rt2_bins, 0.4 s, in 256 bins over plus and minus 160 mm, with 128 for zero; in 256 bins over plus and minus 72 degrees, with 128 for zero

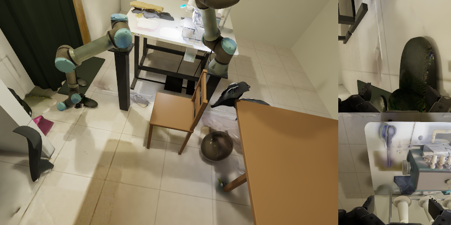R 376 -436 1149, 46 4 -89, -2 100 3, 88. L -118 764 123, 82 -9 -57, -56 12 -82, 87. Camera -1175 -53 1536, 63 -3 -78, 16 -97 16

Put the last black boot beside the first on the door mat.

0 128 128 128 128 128 128 0 149 136 153 138 165 134 0
